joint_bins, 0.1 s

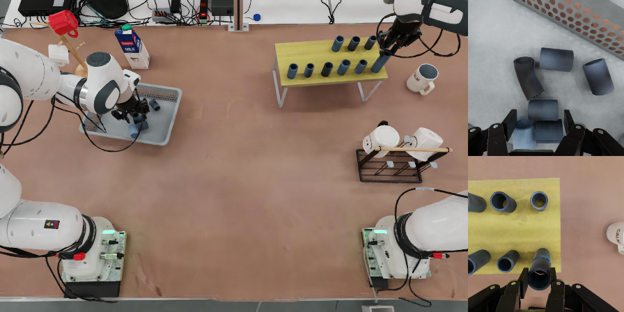R joints 6 10 -4 -109 1 120 -2, 598 -504 264, 1 -1 -100, 7 -100 2, 33. L joints -5 18 -7 -140 9 157 -36, 468 431 37, -1 1 -100, 30 -95 -1, 66. Camera -91 18 1046, 36 1 -93, 0 -100 -1

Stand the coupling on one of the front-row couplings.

128 128 128 128 128 128 128 1 128 128 128 127 128 129 128 190
